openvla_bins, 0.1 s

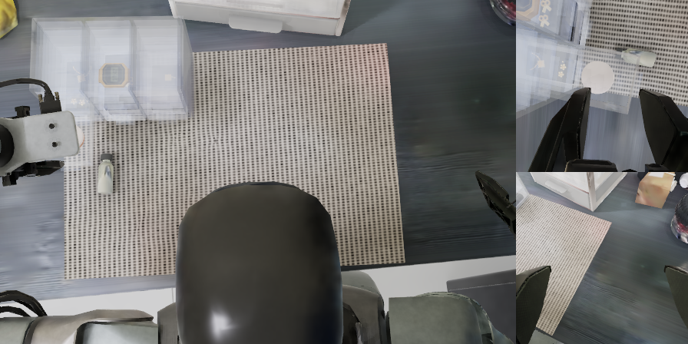R 277 -12 816, -39 -60 70, 89 -44 12, 82. L -250 -30 942, 36 -1 93, 15 99 -5, 36. Camera 1043, 0 -18 -98

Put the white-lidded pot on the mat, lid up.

128 128 128 128 128 128 255 128 127 128 127 124 132 114
